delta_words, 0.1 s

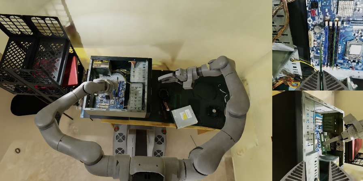R 192 1056 472, -82 58 3, -58 -82 2, 42. L -131 1227 502, 20 89 40, -98 19 7, 2. Camera 1377, 1 94 35, 100 -2 0

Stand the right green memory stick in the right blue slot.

R near 2 tipaway 0 open 1 L down 43 away 4 tipleft 1 close 2
